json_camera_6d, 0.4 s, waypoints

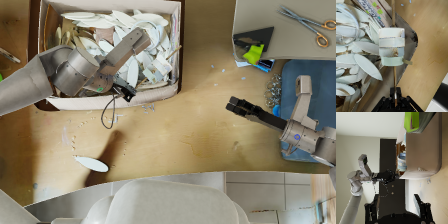R 163 -19 950, -91 -41 11, 4 18 98, 70. L -96 -57 994, 37 11 92, 65 68 -35, 4. Camera 1105, 0 -19 -98
{"right": {"position": [0.163, -0.019, 0.950], "rotation": [0.419, -0.897, 0.142, 0.045, 0.177, 0.983], "gripper": 0.070}, "left": {"position": [-0.096, -0.057, 0.994], "rotation": [0.666, -0.724, -0.180, 0.646, 0.680, -0.347], "gripper": 0.004}}

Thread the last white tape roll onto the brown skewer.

{"right": {"position": [0.164, -0.019, 0.950], "rotation": [0.419, -0.896, 0.144, 0.046, 0.179, 0.983], "gripper": 0.070}, "left": {"position": [-0.095, -0.056, 0.997], "rotation": [0.663, -0.726, -0.181, 0.647, 0.678, -0.349], "gripper": 0.000}}
